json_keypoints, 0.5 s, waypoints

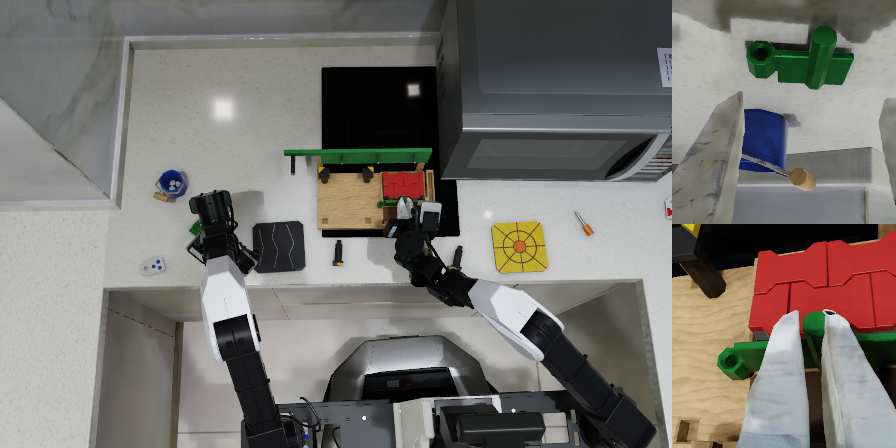R 480 58 58, 94 10 -34, 0 -96 -28, 13. L 428 490 46, 36 35 -86, -76 65 -5, 55. Camera 59 219 1336, 28 -1 -96, -3 -100 0
{"right": {"points": [367.7, 46.4, 98.4, 480.1, 73.6, 62.3, 480.0, 42.3, 53.1]}, "left": {"points": [384.4, 447.4, 149.8, 399.7, 514.1, 44.3, 456.5, 465.0, 48.3]}}

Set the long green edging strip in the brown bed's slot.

{"right": {"points": [364.2, 44.7, 101.9, 476.1, 78.9, 66.3, 475.8, 33.2, 53.1]}, "left": {"points": [384.5, 446.9, 149.9, 399.8, 513.4, 44.2, 457.1, 464.4, 48.6]}}
